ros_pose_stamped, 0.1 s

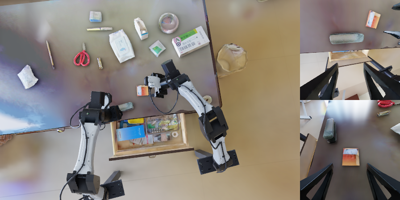R 463 -57 58, 8 73 -68, 99 -16 -5, 80. L 362 143 131, -1 -32 -95, 0 -95 32, 59. Camera 248 -3 1233, 13 -3 -99, -25 -97 0
right_pose: {position: {x: 0.4629, y: -0.0573, z: 0.0580}, orientation: {x: -0.704, y: -0.587, z: -0.288, w: 0.277}}
right_gripper: {position: 0.0798}
left_pose: {position: {x: 0.3624, y: 0.1425, z: 0.1315}, orientation: {x: 0.987, y: -0.003, z: -0.002, w: 0.162}}
left_gripper: {position: 0.0594}

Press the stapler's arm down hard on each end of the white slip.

right_pose: {position: {x: 0.4626, y: -0.0599, z: 0.0840}, orientation: {x: -0.691, y: -0.591, z: -0.310, w: 0.277}}
right_gripper: {position: 0.0799}
left_pose: {position: {x: 0.3622, y: 0.1426, z: 0.1312}, orientation: {x: 0.987, y: -0.003, z: -0.003, w: 0.161}}
left_gripper: {position: 0.0600}
